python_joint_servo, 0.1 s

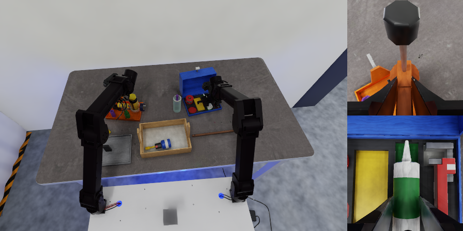R joints 3 124 91 -32 -3 -6, 507 -265 28, 41 8 -91, 18 -98 -1, 32. L joints -17 132 119 -55 -42 -59, 533 258 124, 45 56 -70, 77 -63 -1, 16. Camera -127 -16 881, 55 -4 -83, -8 -100 -1
right.servo_j([0.050, 2.159, 1.597, -0.554, -0.052, -0.112])
right.gripper.move(0.032)
left.servo_j([-0.292, 2.306, 2.079, -0.964, -0.731, -1.038])
left.gripper.move(0.016)

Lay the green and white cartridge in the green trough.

right.servo_j([0.051, 2.159, 1.596, -0.553, -0.052, -0.112])
right.gripper.move(0.000)
left.servo_j([-0.292, 2.306, 2.077, -0.960, -0.732, -1.038])
left.gripper.move(0.000)
